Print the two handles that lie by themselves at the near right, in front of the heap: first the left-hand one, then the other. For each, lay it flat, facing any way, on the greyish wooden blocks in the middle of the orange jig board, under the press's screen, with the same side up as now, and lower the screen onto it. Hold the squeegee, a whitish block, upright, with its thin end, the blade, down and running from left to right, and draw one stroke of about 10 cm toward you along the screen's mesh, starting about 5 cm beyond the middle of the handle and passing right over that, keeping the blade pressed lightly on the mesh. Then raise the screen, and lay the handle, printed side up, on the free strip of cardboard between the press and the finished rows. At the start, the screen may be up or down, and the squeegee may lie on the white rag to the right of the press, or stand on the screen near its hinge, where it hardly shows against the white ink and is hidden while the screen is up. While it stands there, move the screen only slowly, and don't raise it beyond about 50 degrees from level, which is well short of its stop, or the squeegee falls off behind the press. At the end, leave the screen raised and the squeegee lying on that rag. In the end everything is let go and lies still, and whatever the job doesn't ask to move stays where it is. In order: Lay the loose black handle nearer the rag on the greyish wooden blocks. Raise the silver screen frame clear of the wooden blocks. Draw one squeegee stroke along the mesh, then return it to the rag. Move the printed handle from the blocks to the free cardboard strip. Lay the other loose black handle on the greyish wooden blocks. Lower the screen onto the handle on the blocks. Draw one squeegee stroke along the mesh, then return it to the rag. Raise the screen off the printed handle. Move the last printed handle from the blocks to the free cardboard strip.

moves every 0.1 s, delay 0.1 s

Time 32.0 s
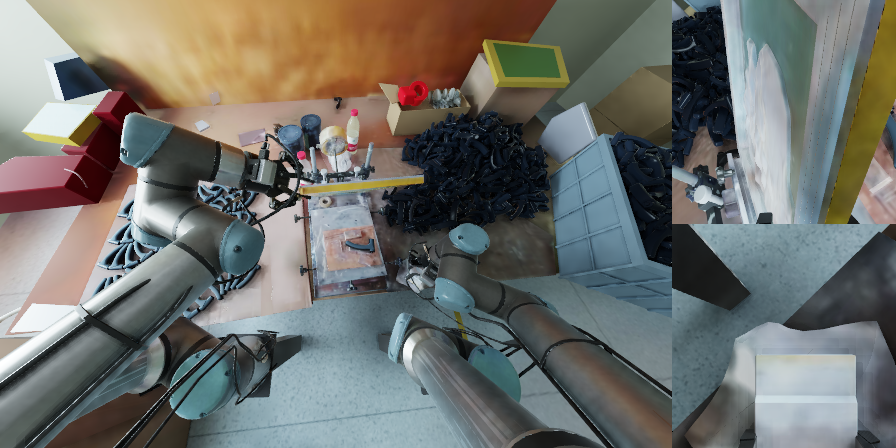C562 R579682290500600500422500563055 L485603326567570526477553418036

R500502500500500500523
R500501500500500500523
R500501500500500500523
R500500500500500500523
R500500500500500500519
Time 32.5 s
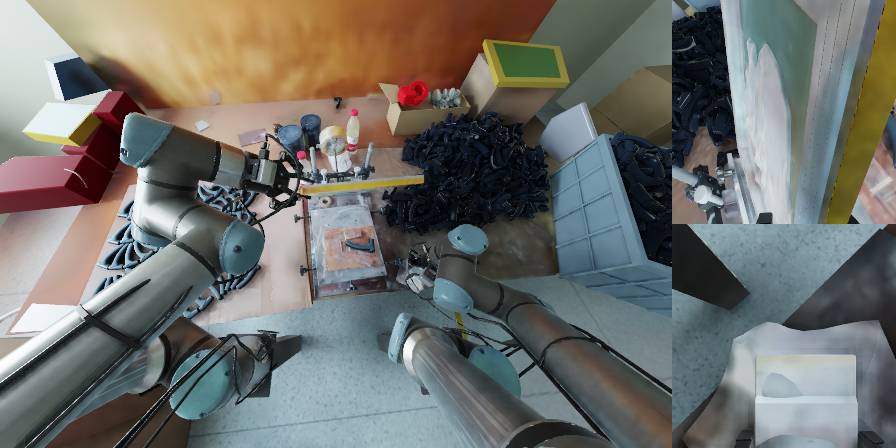C562 R579683290500600500423500563067 L485603326567570526477553418036

hold
hold
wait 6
R500491500495500504500
R500482500491500507500
R499481500486500512500
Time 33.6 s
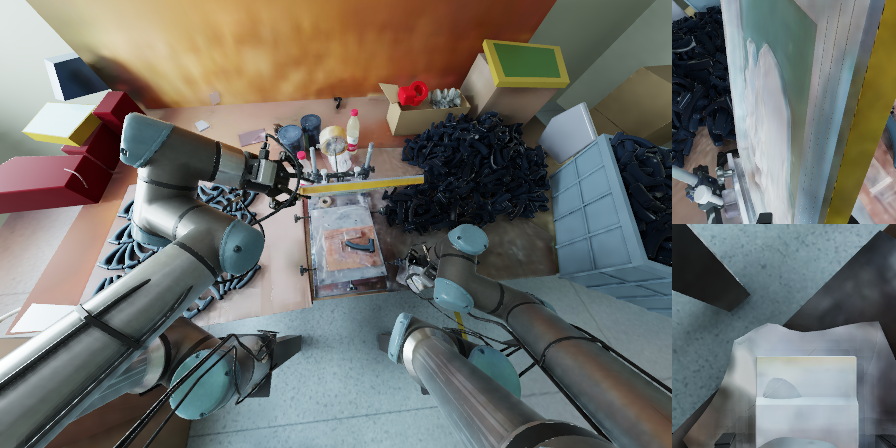C562 R579682289499600499423500563078 L485603326567570526477553418036

R499482500482500515500
R499486499479500517500
R499490499477500518500
R499492499477500519500
R499493499476500519500
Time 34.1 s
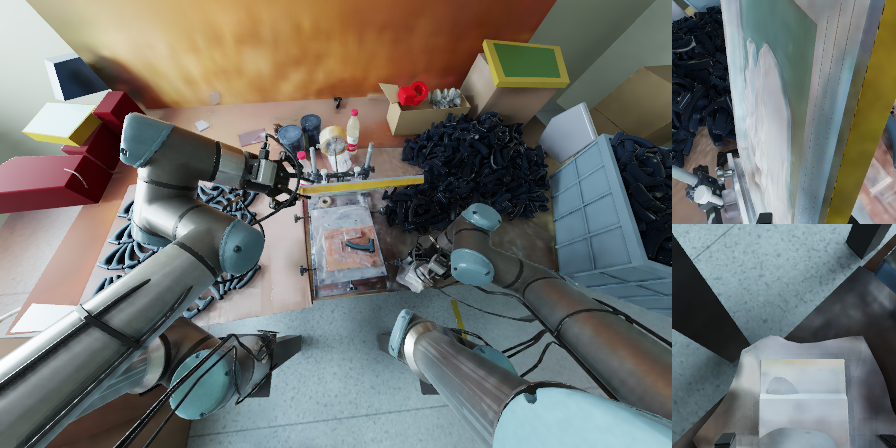C562 R579678289485597481423500563078 L485603326567570526477553418036

R499494499476500520500
R500495500476500520500
R500495500476500520500
R500495500476500520500
R500495500476500519500
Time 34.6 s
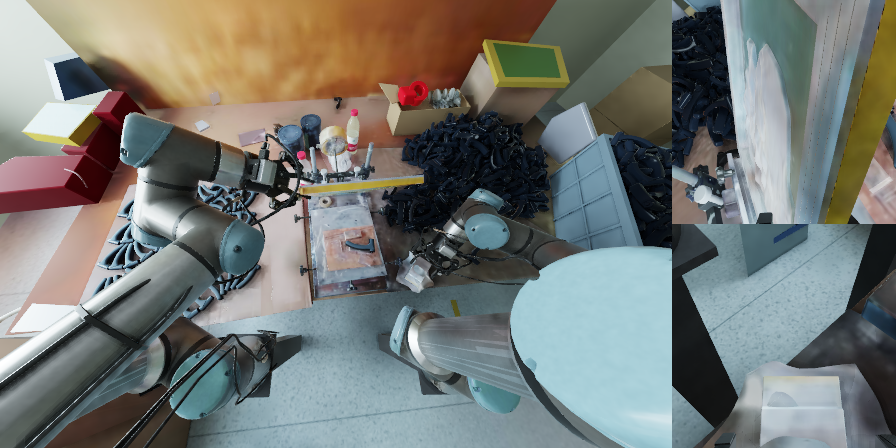C562 R579676289466584458423500563078 L485603326567570526477553418036

R500495500476500519500
R500496500482500515500
R500498500488500510500
R500499500493500506500
R500500500497500503500
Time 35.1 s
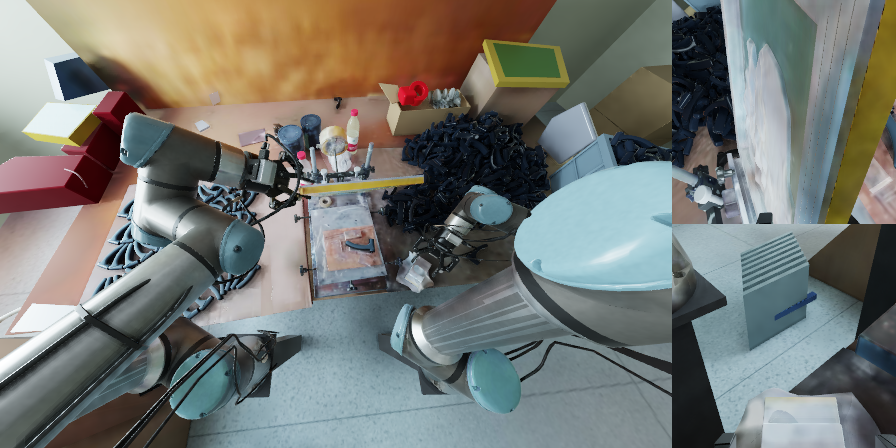C562 R579674289453566442422500563078 L485603326567570526477553418036

hold
hold
hold
hold
hold
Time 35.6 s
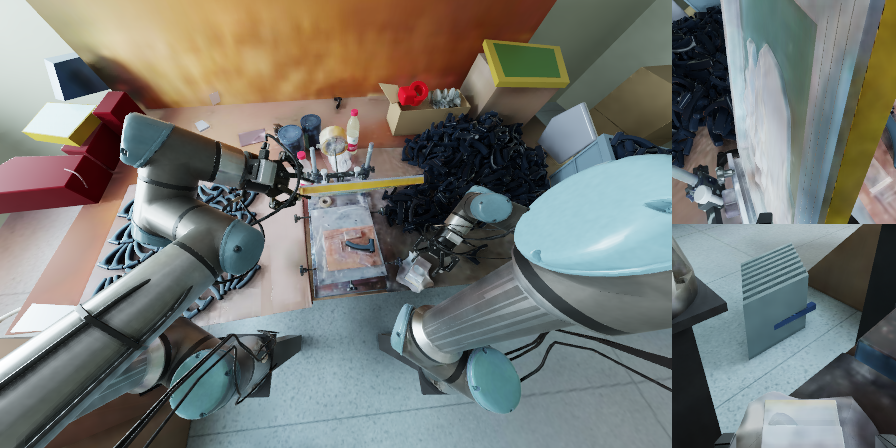C562 R579675289452564441422500563078 L485603326567570526477553418036

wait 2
R497503497 L500501499
R495505494 L500503497502500500500
R492508491 L500506495504500500500
R491510490 L501508492505500500500
R490510489 L502512489507500501500
R490511489 L502514487508500501500
R490511488500500500495 L502516486509500500500
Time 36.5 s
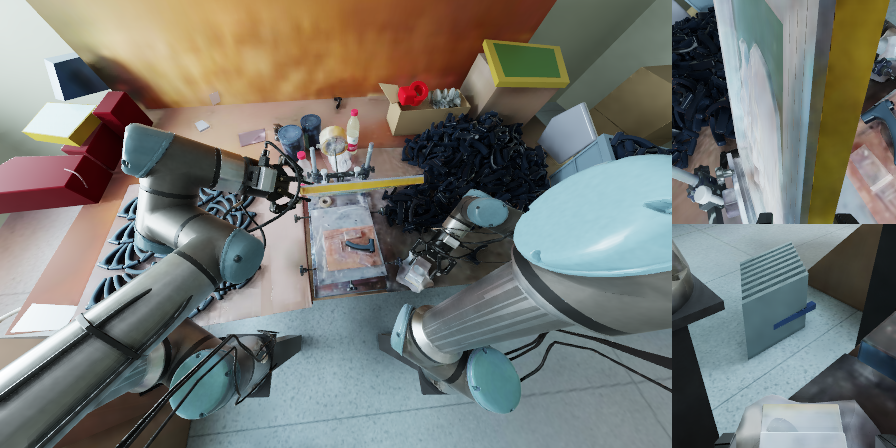C562 R577677287452564441422500563078 L485604324567569529477556420036

R490511488500500500495 L502517485510501499500
R490511488500500500494 L503518485510502498500
R490511488 L503518484509503497500
R492509491499500500492 L503519485509504497500
R494506493499500500493 L502519485509505496500
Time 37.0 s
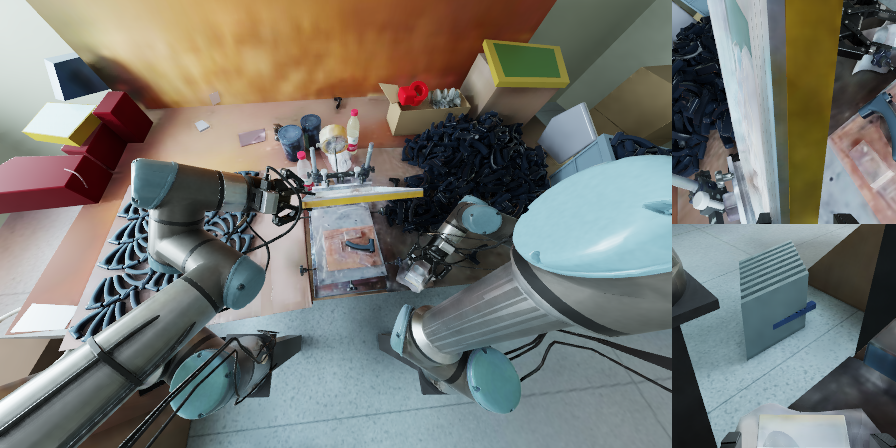C562 R574680283452564441422500563072 L486609320568565535477564426036

R496504496499500500460 L502519485509505496500
R498502498500500500460 L502520485509505496500
R499501499500500500460 L503520486509506496500
R499500499500500500460 L503521486509506497500
R499500499500500500460 L503521486509506497500
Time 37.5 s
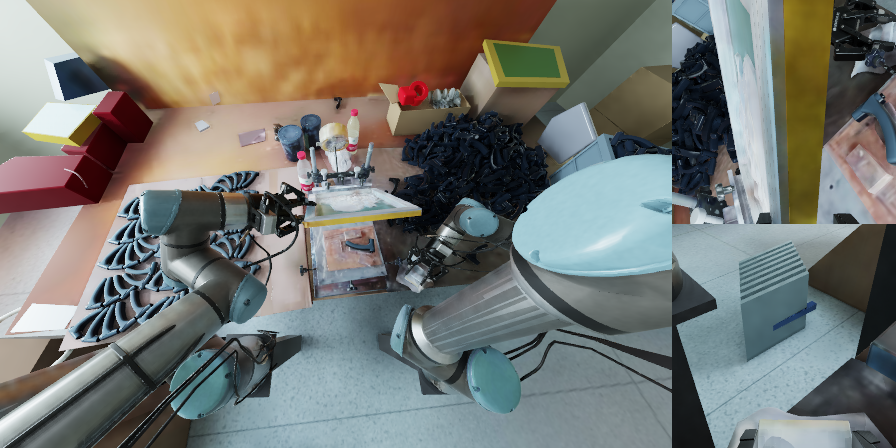C562 R573682282451564441423500563055 L486614316572558537476571434036

R500500499500500500460 L503521487509506497500
R500494500500500500460 L502520488508505497500
R500488500 L502518490507505497500
R500482500 L502516491506504498500
R501482501 L501513493505504498500
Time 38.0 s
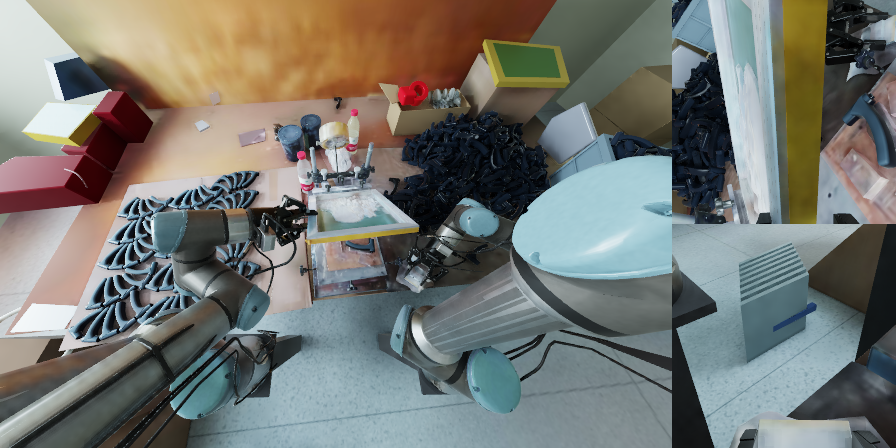C562 R573681282451564441423500563055 L487620313576552538475578442036

R501481505504498499490 L501513493505503499500
R501482509508496497490 L501513493505504499500
R500483512511495497490 L500514493505504499500
R500482515514494496490 L501515493505504498500
R500482516516493495490 L501516493505504498500
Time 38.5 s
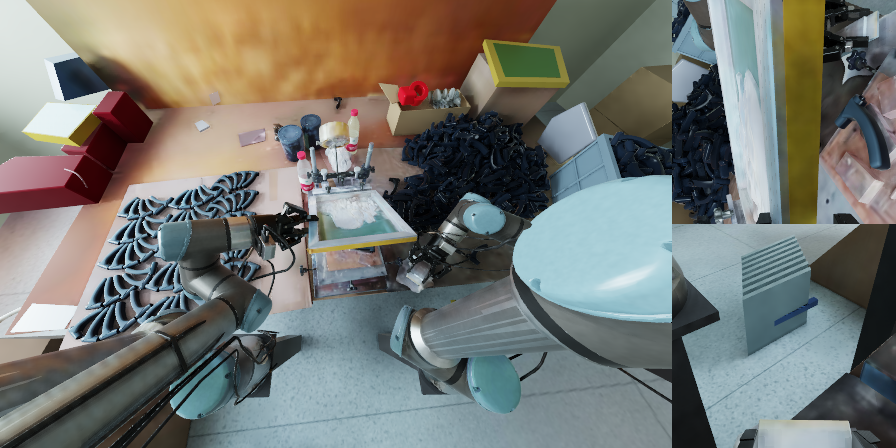C562 R573675283454568443421498561055 L487624311579549537474581447036

R500483516516493495490 L500515493505504498500
R500483516516492495490 L500516494506504499500
R500482516516492495490 L500516494506504499500
R500483516516492496490 L500516494506504499500
R500482516516492496490 L500516494505505500500
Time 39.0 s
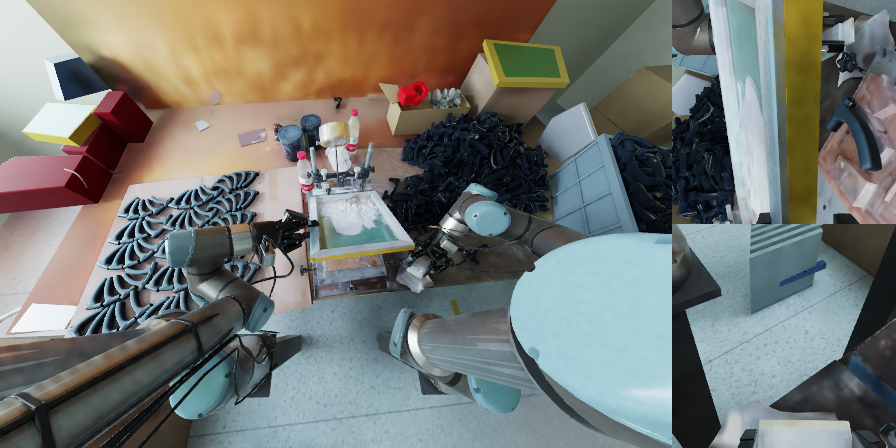C562 R573670288462579452416493555055 L487628309581545537474584453036

R500482516516492496490 L500516494505506502500
R499482516516493496490 L500516494505506502500
R499482517516493495490 L500516495505506503500
R499482517517493495490 L501517495505506503500
R499483516516493495490 L501517495505506504500
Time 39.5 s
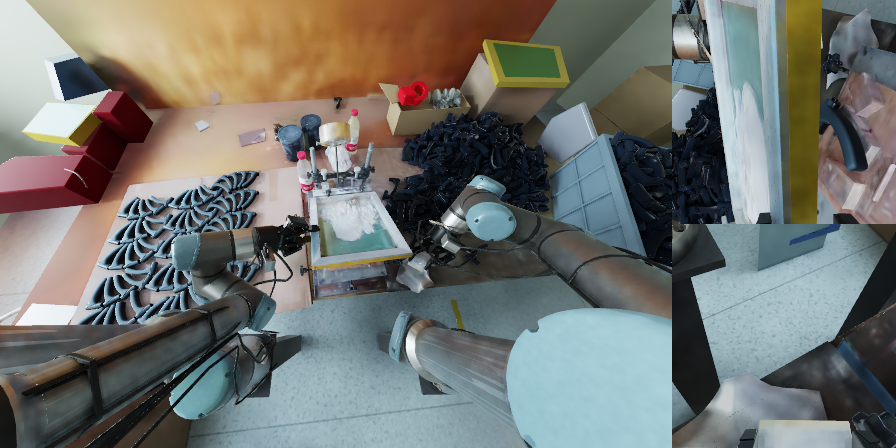C562 R573665293469587463412488546055 L487633308583544534470587460036

R500482516516493495490 L501517495505506504500
R500482517516492495490 L501517495505506504500
R500482516516492496490 L500516496505506504500
R500482517516492496490 L500517496504506504500
R499481517517492496490 L500517496504506504500
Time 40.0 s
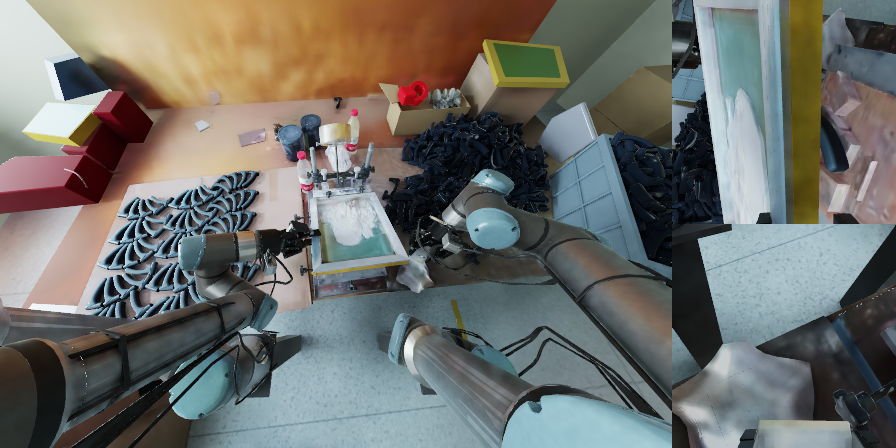C562 R572660298476594476408486537055 L488637306583546532465587467036

R499482516516493496490 L500517497504506504500
R499482516516493495490 L501517497504506504500
R499481517517493495490 L501517497505506504500
R499482516516493495490 L501517497505506504500
R499482517516492495490 L501517498505506505500
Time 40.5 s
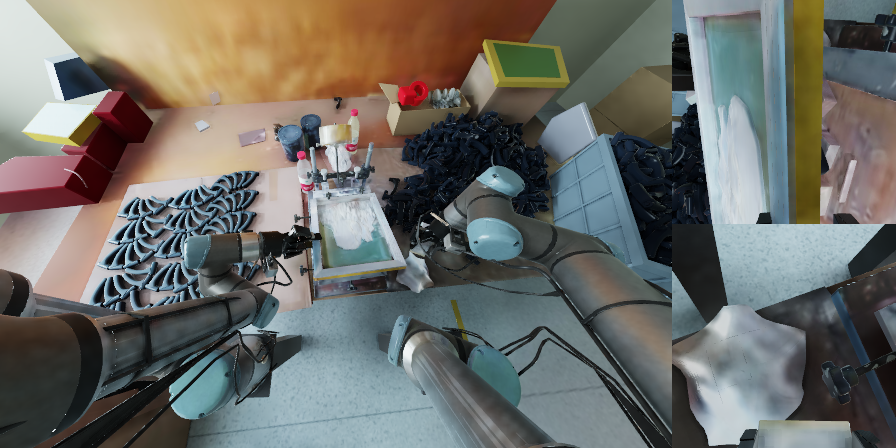C562 R572655302482598490405485528055 L488642306583548529459587473036

R500481517516492495490 L500517498504506505500
R500482516516492495490 L500517498504505505500
R500481516516492495490 L500517498504505505500
R499481517517492495490 L500518499504505505500
R499482516516493496490 L501517499504505505500
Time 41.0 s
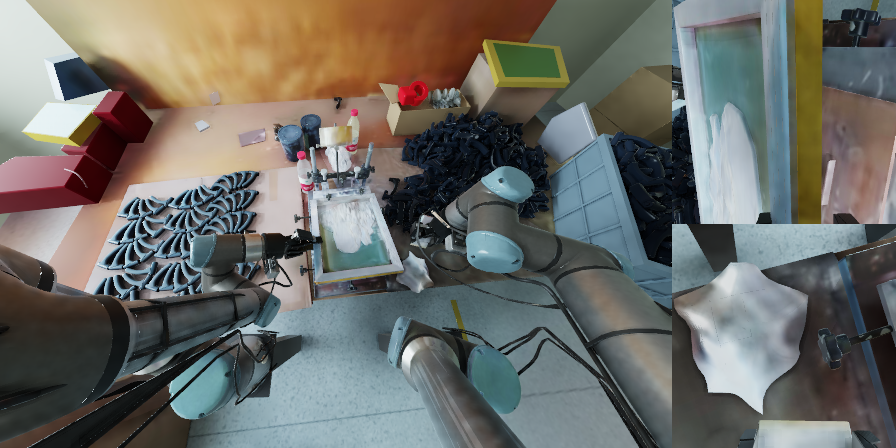C562 R572649307487599505403486518055 L488647305582551526454586480036

R499481517516493496490 L501517499504505505500
R499481517516493496490 L501517500504505505500
R499481516516493495490 L501517500504505505500
R499482516515493495490 L501517500504505505500
R499483515515493495490 L501516500503504505500
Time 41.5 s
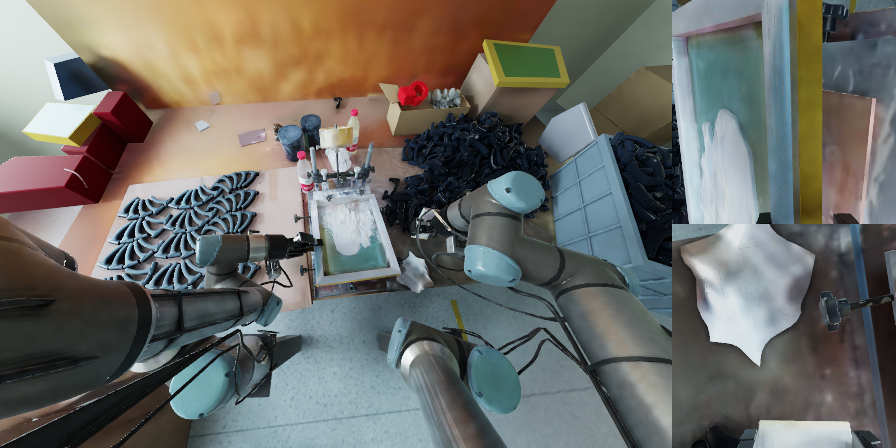C562 R572644312491597521401489508055 L488652305581554524448584486036

R499484514514493496490 L501515500503504505500
R499485513512494496490 L501513500503503504500
R500486511511495497490 L501511500502503504500
R500488510510495497490 L501510500502503503500
R500489509509496497490 L500508501502502503500
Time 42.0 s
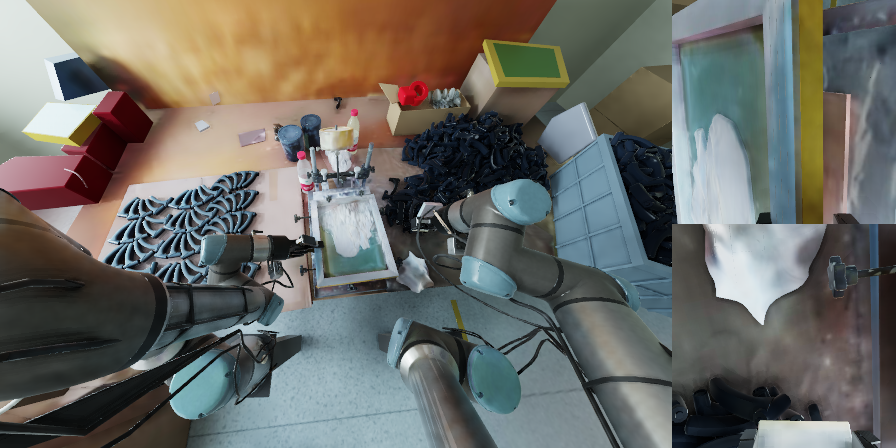C562 R571639316493594534400492500055 L488656305579556523444582491036

R500490509509496498490 L500508500501502502500
R500491508508496498490 L500507500
R500491508507497498490 L500506500501501502500
R500493506506497498490 L500505500
R500493506505498498490 L500504500
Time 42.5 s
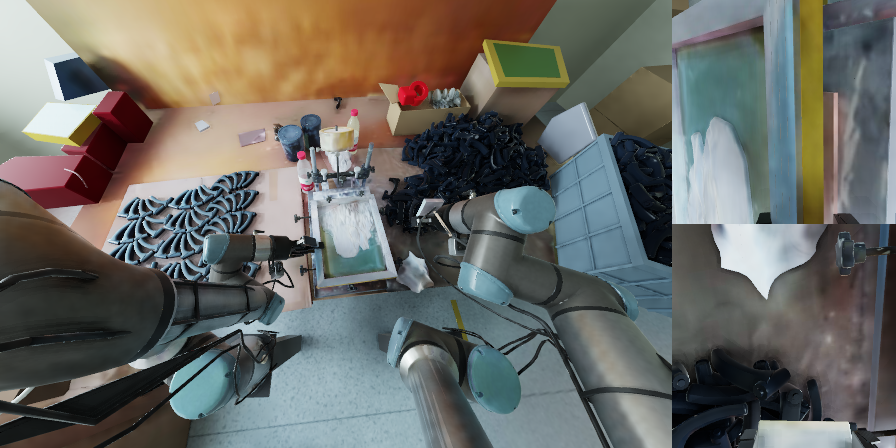C562 R571636319494591542400495496055 L488658306579558522442581493036

R500494505505498498490 L500503500
R500494505505498499490 L501503500
R500494504504498499490 L501503500
R500495504504498499490 L501502500
R501495504504498499490 L500502499501501500500
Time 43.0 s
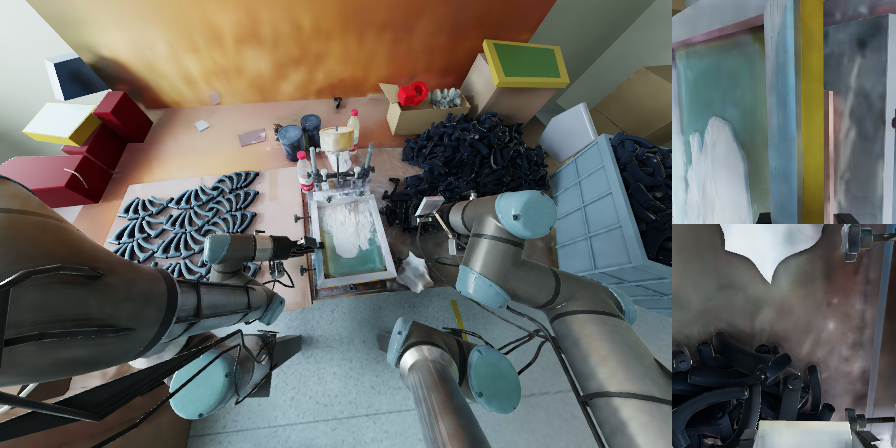C562 R571635320494589546400497493055 L488659306578558523442581493036

R501496504503498499490
R501496504503498499490 L500501500
R501496503503499499490 L500501499
R500496503503499499490 L500502500
R500496503503499499490
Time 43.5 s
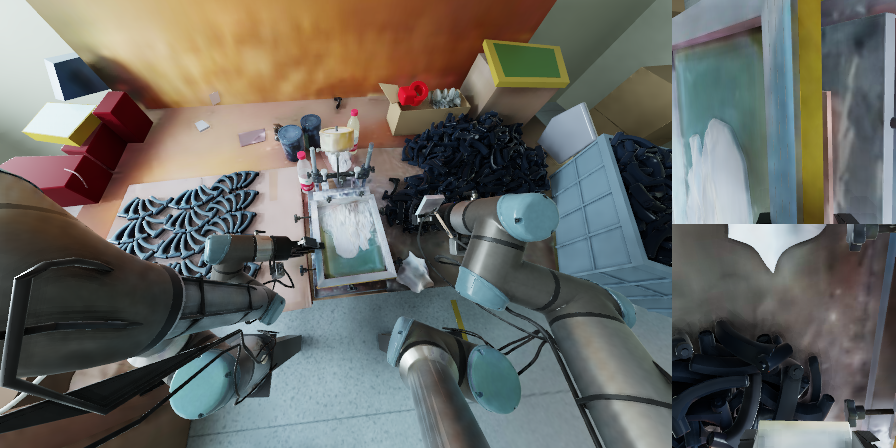C562 R571634321494587549400498491055 L489659306578558523442581495036

R500496503503499499490
R500496503503499499490
R500496503503499499490 L499502500
R500496503503499499490 L499502500
R501497503 L499502500
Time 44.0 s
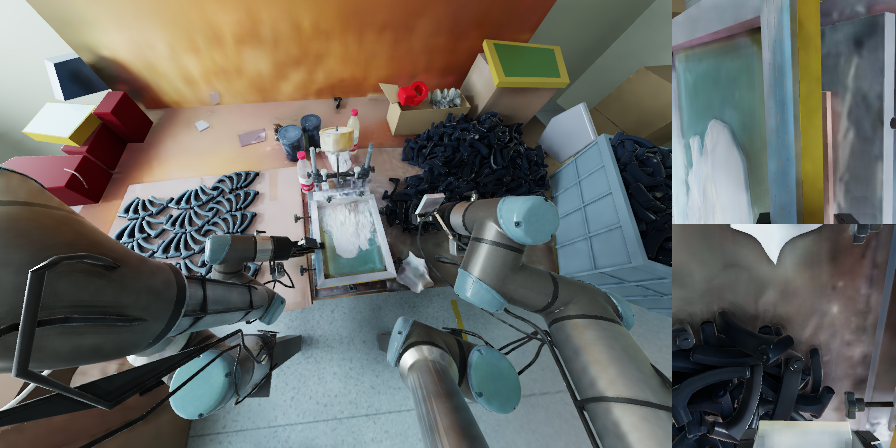C562 R571633322494586551400499490055 L489659306579558522442581495036

R501498502 L499502500
R501498501 L499502500
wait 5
R497501501
R488505504499499500490
R475510507
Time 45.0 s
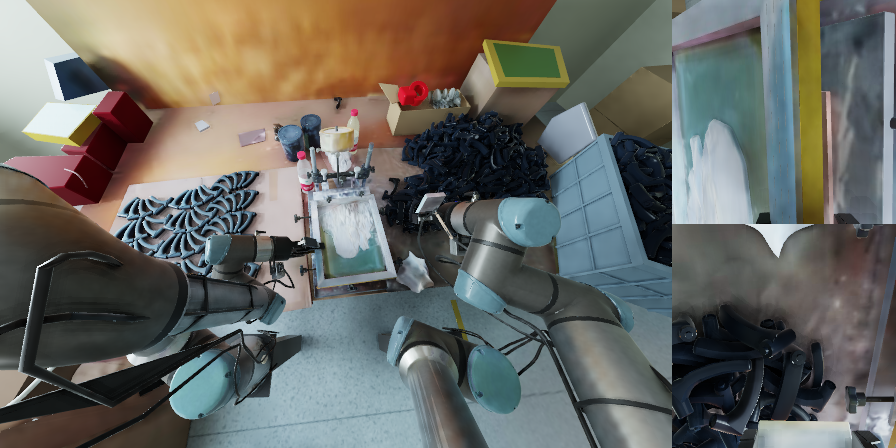C562 R571632322495585553401500490055 L489659306579557523442581495036

R458516510497500500490
R441522511
R425527510
R411531507
R403533502
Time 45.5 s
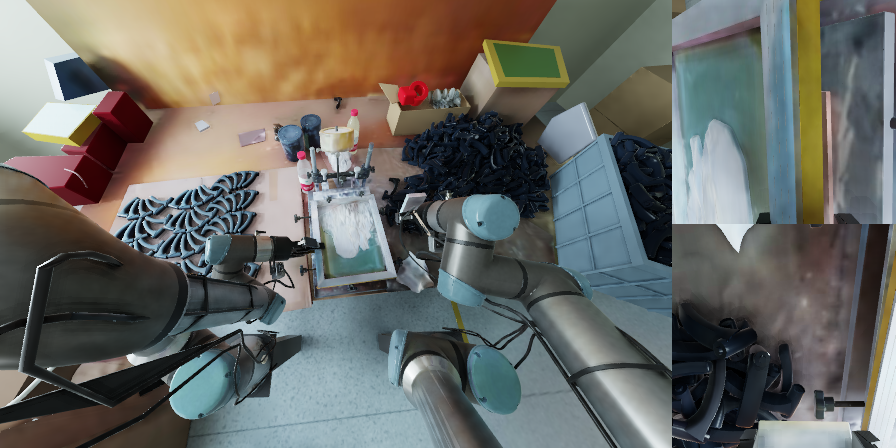C562 R558637325494586551401500489055 L489659306579557523442581495036

R400534496501500499490
R404532491502500500490
R416528487503500500490
R435522487503500500490
R457515490
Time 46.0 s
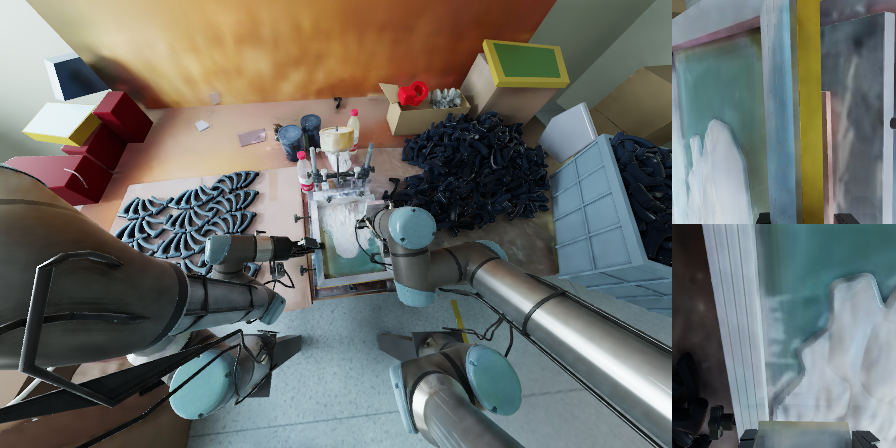C562 R530647325495586551401500489055 L489659306579557523442581495036

R474509494
R487504497
R493502499
R497501500
hold
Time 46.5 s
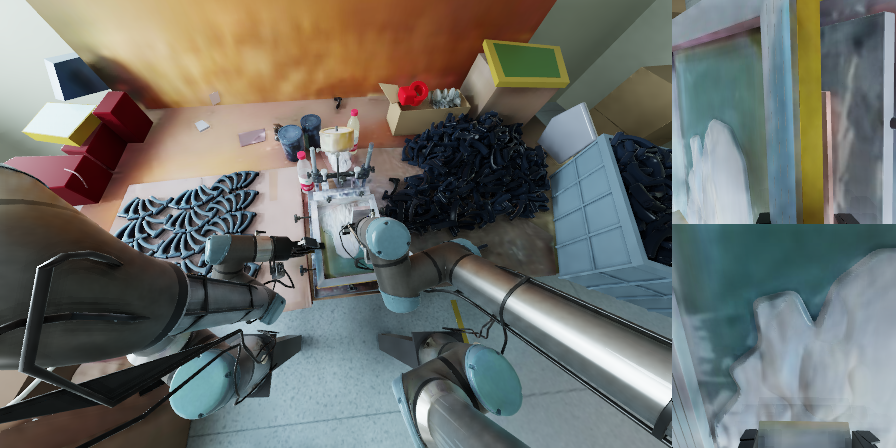C562 R522649323495585553401500489055 L489659306579557523442581495036

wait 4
R500501499
R500503499
R500504499
R500506499
R501506499
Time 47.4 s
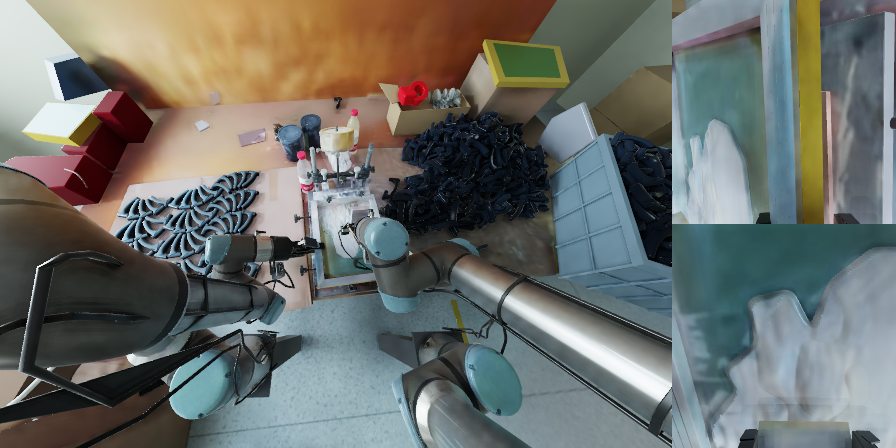C562 R521650323495585553401500489055 L489659306579557523442581495036

R501505499
R501505499
R501505499
R501505499
R500505499
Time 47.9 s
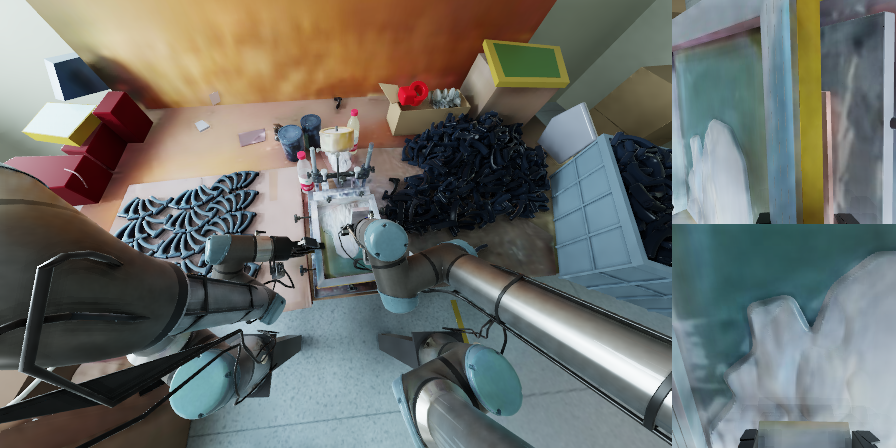C562 R521651323495585553401500490055 L489659306579557523442581495036

R500505499
R500505499
R500505498
R501505498
R501505498
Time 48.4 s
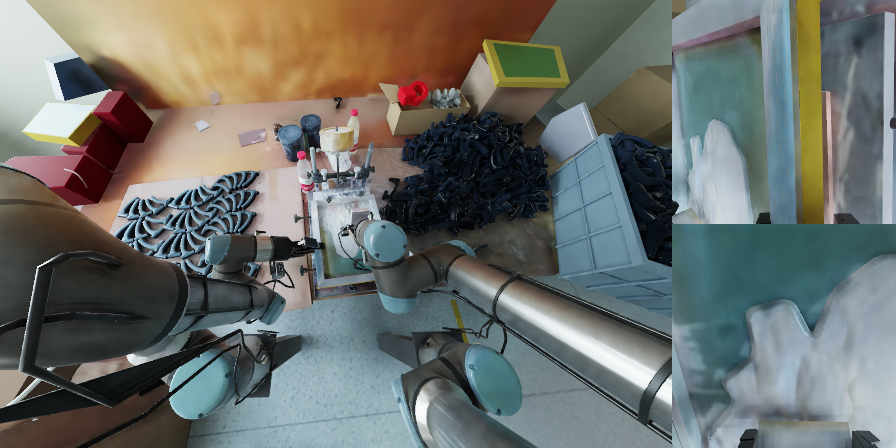C562 R521652323495585553401500489055 L489659306579557523442581495036

R501505499
R501504499
R500503499
R500502499
hold
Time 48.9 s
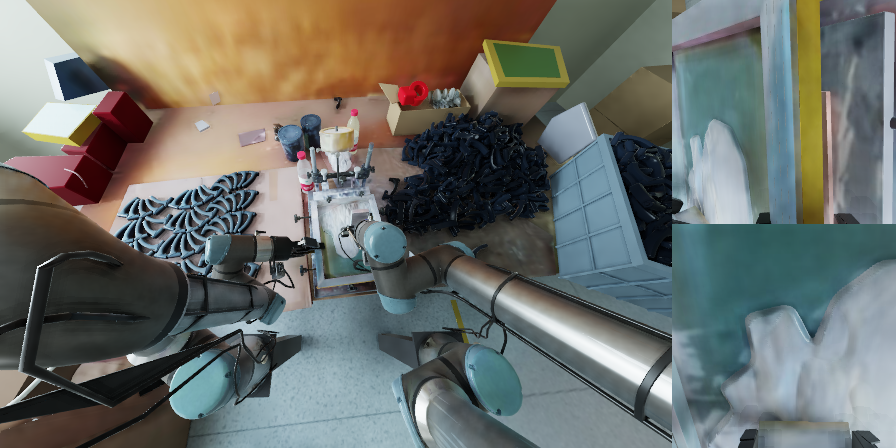C562 R521653323495585553401500489055 L489659306579557523442581495036

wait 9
R500501500
R500502500
hold
hold
hold
hold
hold
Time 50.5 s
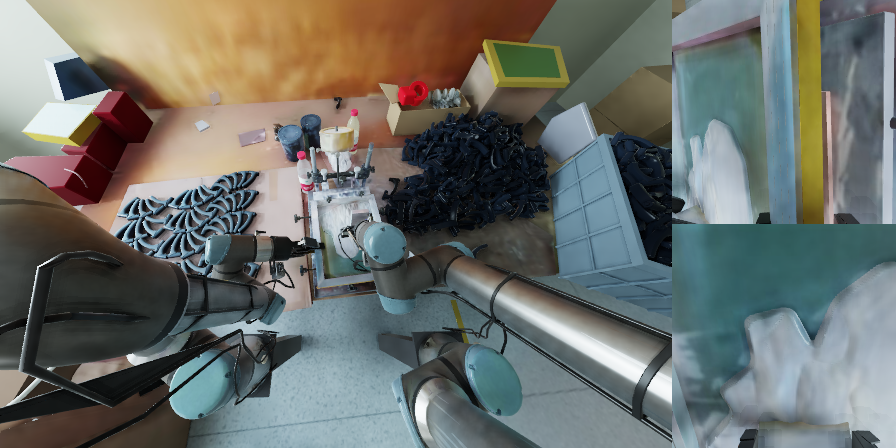C562 R521654322495585553401500489055 L489659306579557523442581495036

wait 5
R501501496
R501501494
R502501489
R502501484
R502501481
R503501479
R503501478
R503500478
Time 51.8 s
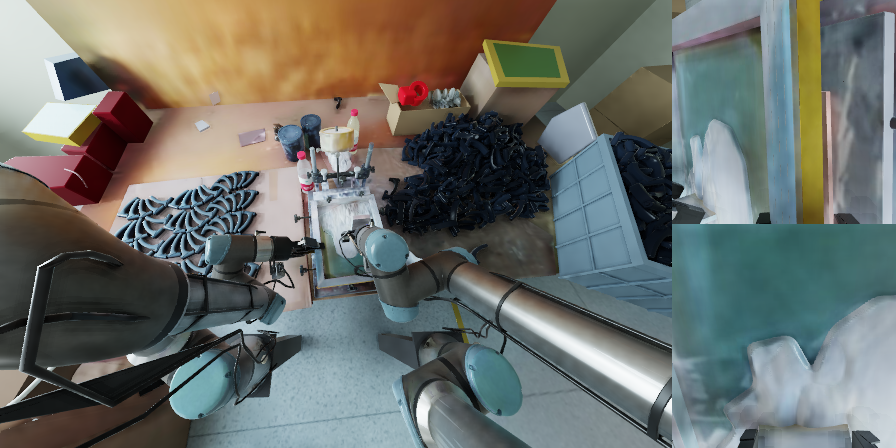C562 R522654318495585553401500489055 L489659306579557523442581495036

R503500478
R503500477
R503500477
R502500477
R502500478
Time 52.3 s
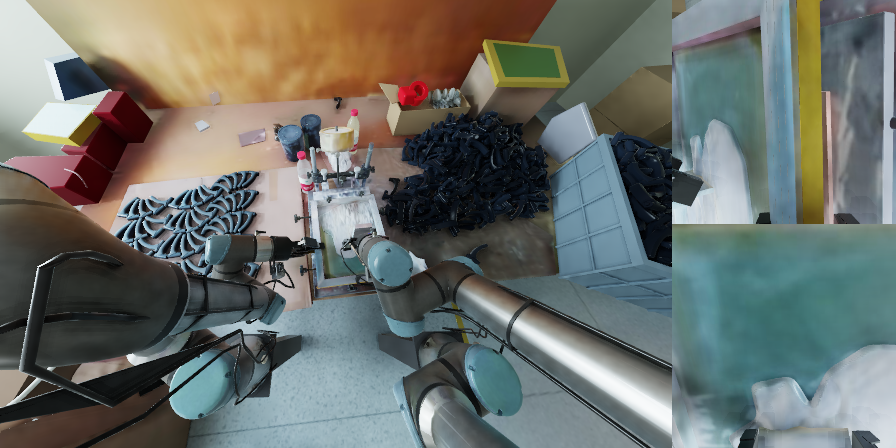C562 R523654311495585553401500489055 L489659306579557523442581495036

R502500478
R503500478
R503500478
R503500477
R503500477
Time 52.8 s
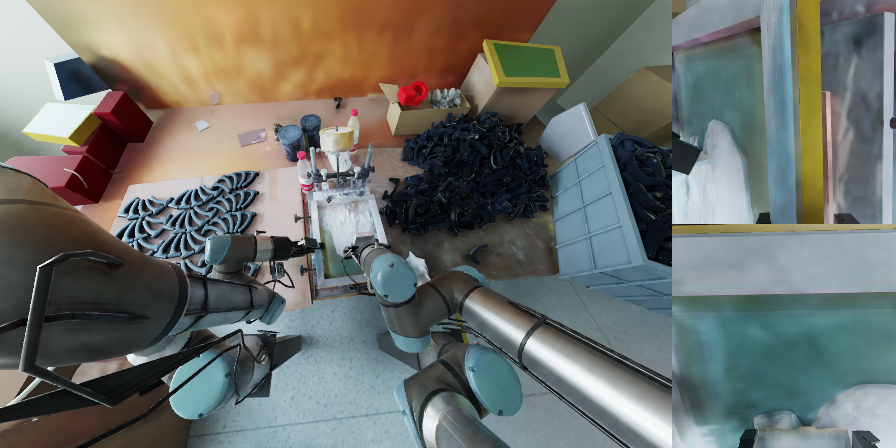C562 R523654305495585553401500489055 L489659306579557523442581495036

R503500477
R503500478
R503500478
R502501478
R502490483
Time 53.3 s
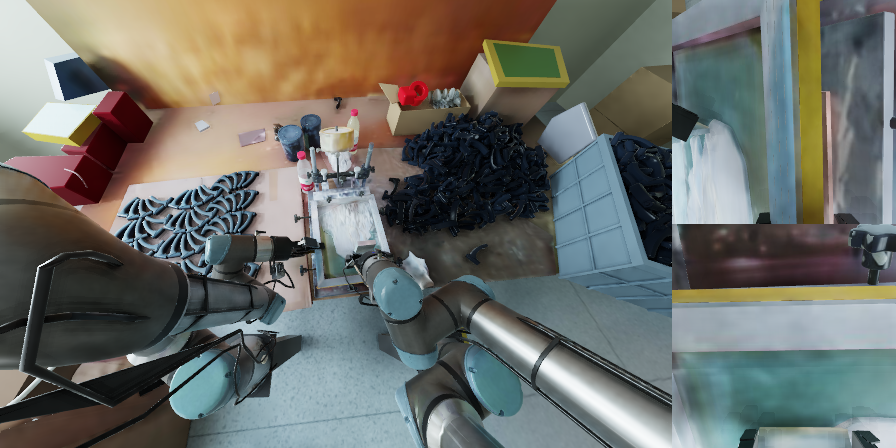C562 R524654298495585553401500489055 L489659306579557523442581495036

R501479488
R520466497493503502490
R538455505486505504490
R555449510479508506490
R566446513475509507490
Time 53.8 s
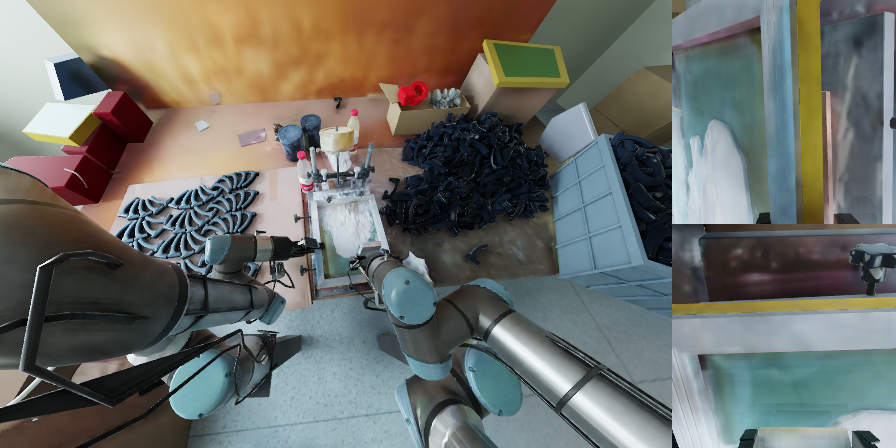C562 R530646296495588546400498492055 L489659306579557523442581495036

R554457509480508506490
R556456509479508506490
R559455509478509506490
R565451512475509507490
R571446513473510508490
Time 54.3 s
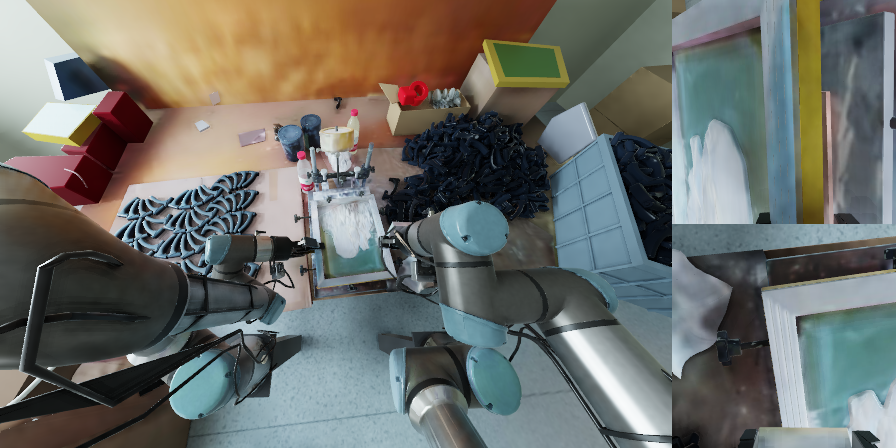C562 R546634299493596527400492501055 L489659306579557523442581495036

R555458510478508506490
R538470507485506505490
R522482504491503503490
R511491502496502502490
R505495501
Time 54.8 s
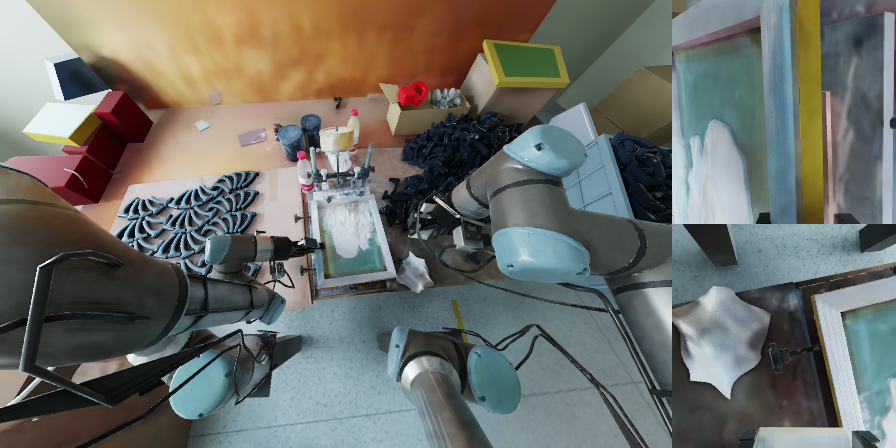C562 R561623302489599508401488511055 L489659306579557523442581495036

R502498501
hold
hold
hold
hold
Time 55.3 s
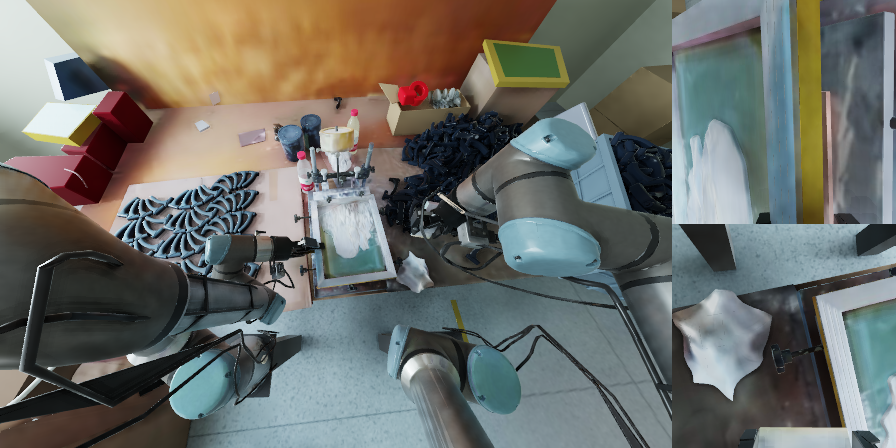C562 R562622302488599507402487512055 L489659306579557523442581495036

hold
R502505500498500500490
R506518500492503501490
R514537499483506503490
R522559496473511505490
R528578490463514507490
R532592482455517509490
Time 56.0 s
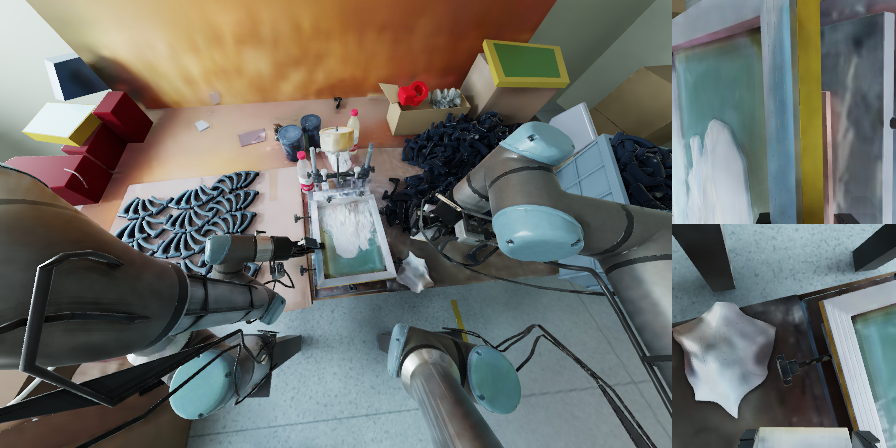C562 R564629302486599496402487518055 L489659306579557523442581495036

R532599471449519511490
R530599461446520513490
R525593452445520514490
R518582447448518515490
R512568448452516514490
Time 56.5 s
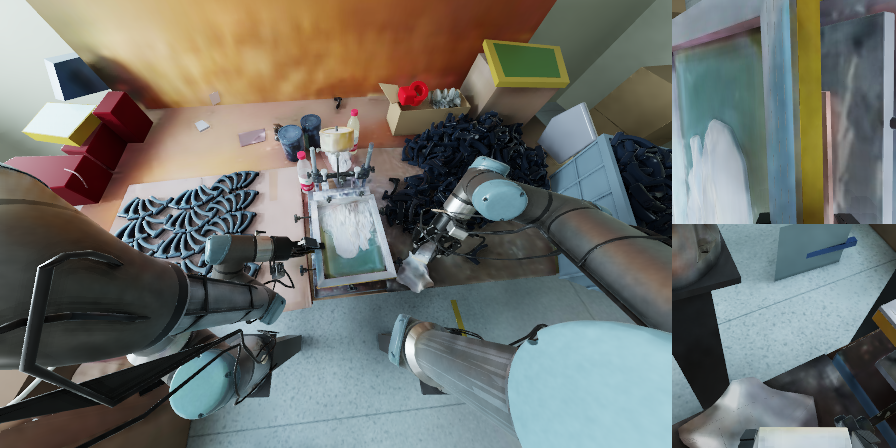C562 R574658294469583453410491542055 L489659306579557523442581495036

R507552453460513513490
R503536463470510510490
R502522475480506507490
R501512485488503504490
R500506492494502502490
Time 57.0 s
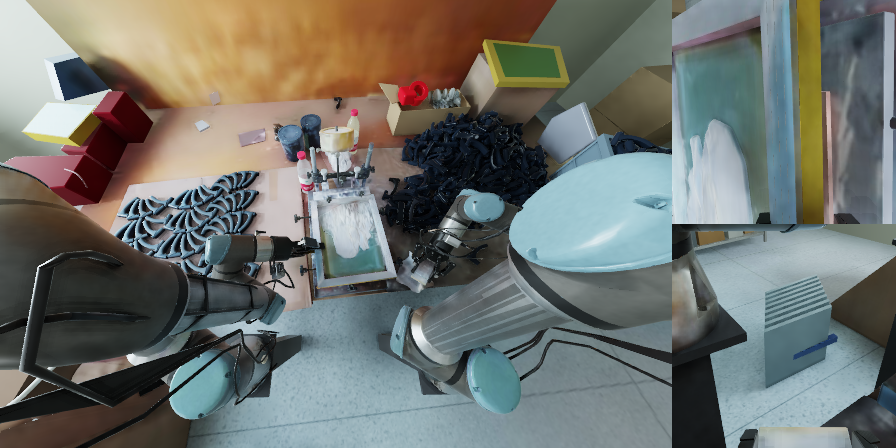C562 R576673282453555431417499555055 L489659306579557523442581495036

R500502496497501501490
R500501498
hold
hold
hold
